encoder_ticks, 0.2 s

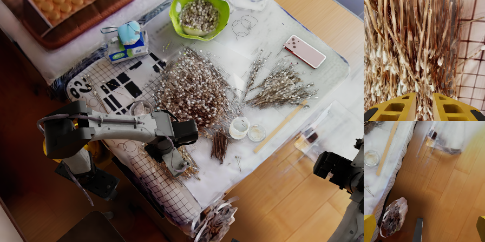R joints -12 78 97 -84 -5 -11, 274 -353 309, 43 1 -90, 0 -100 -1, 94. L joints -49 95 57 -53 0 66, 176 108 51, -1 1 -100, -91 42 2, 14. Camera -59 -77 1088, 33 17 -93, 45 -89 0
1915,2932,3150,1087,1989,1928,94,1491,3127,2696,1440,2053,2797,14

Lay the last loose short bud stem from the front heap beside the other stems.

1915,2932,3150,1087,1989,1928,94,1490,3127,2696,1440,2053,2797,16
